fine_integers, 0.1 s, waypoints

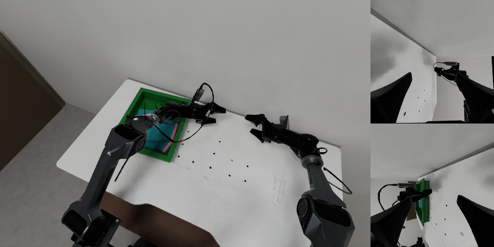R 574 -105 129, 38 83 -41, 6 -47 -88, 100. L 575 42 113, 40 -88 -25, -2 -29 96, 100. Camera 84 0 788, 49 21 -84, 38 -92 0
57422,-10522,12913,-20129,1798,-4441,9980,57549,4237,11297,18279,2627,4011,9980

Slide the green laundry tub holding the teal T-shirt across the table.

57422,-10522,12913,-20129,1798,-4441,9980,54356,7922,15493,20039,1504,3966,9980
